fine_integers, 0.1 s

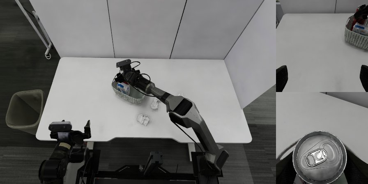R 458 133 136, 64 32 -70, 44 -90 0, 57. L 113 308 248, 85 2 -53, 3 -100 0, 100. Camera -119 46 931, 50 0 -87, 3 -100 1
45766,13282,13589,-26714,-6244,-11154,5669,11265,30771,24823,-27384,-343,-15130,9980

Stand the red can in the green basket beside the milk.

45893,12919,11973,-26867,-6142,-11048,1536,11268,30766,24830,-27385,-343,-15134,9980
